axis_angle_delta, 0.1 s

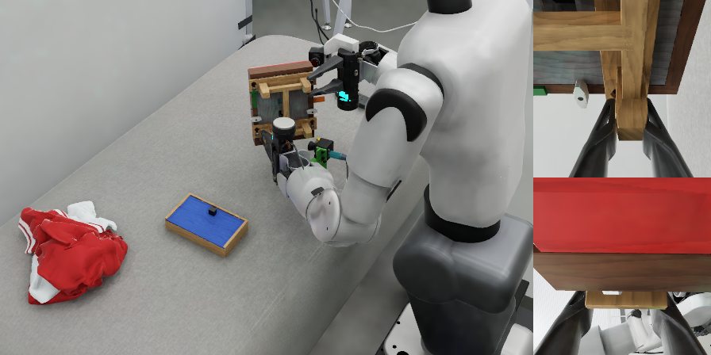R 243 -62 199, 34 94 1, -9 5 -99, 29. L 296 3 99, 79 -60 -11, -10 6 -99, 14. Camera -232 934 895, 38 -67 -64, -87 -50 1

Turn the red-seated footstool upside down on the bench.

right position: -0.8 -2.3 0.1; rotation: 0.57 -0.61 -0.56 0.4; gripper: 3.0
left gripper: 0.0
